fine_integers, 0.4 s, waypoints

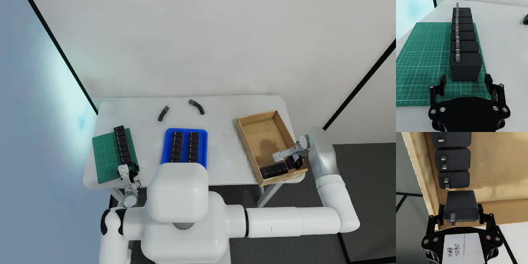R 361 -524 105, 9 -3 -100, 97 24 8, 56. L 350 333 37, 89 31 -32, 33 -94 0, 69. Camera -164 -40 1218, 53 0 -85, 0 -100 0
36101,-52367,10477,18778,24053,432,5615,34981,33316,3745,-23726,-4091,-16986,6941

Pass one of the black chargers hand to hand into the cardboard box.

35605,-51976,5989,19111,24509,-480,4184,37695,34266,2304,-23705,-4082,-17017,4224
